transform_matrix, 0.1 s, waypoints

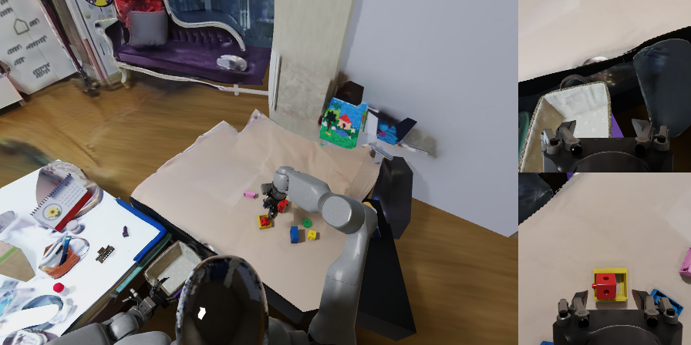R 597 -91 435, 8 23 -97, 98 17 12, 61. L 309 311 346, 69 -28 -67, -60 -73 -32, 77. Camera -62 -54 1511, 65 0 -76, -2 -100 -1
right matrix: -0.189 0.979 0.078 0.597 0.958 0.166 0.234 -0.091 0.216 0.119 -0.969 0.435; gripper: 0.061
left matrix: 0.401 -0.603 0.690 0.309 -0.623 -0.732 -0.277 0.311 0.672 -0.318 -0.669 0.346; gripper: 0.077

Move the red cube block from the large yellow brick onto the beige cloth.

right matrix: -0.183 0.981 0.062 0.596 0.928 0.151 0.340 -0.098 0.325 0.120 -0.938 0.398; gripper: 0.060
left matrix: 0.400 -0.604 0.689 0.309 -0.624 -0.730 -0.278 0.312 0.671 -0.319 -0.669 0.346; gripper: 0.078
